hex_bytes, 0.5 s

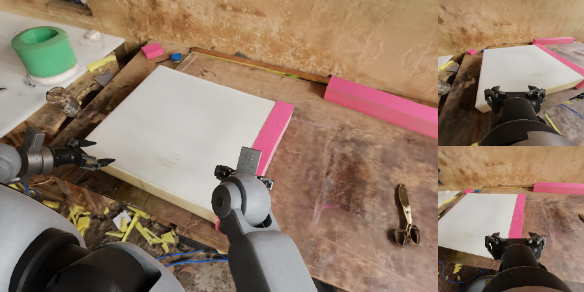R 69 668 422, 12 74 66, 96 8 -26, 102. L -363 734 548, 53 61 59, 75 -2 -66, 102. Camera 883, 0 79 61, 100 0 0

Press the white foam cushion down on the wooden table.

6B87DB88876264D89500096E97F9A57B7800854000
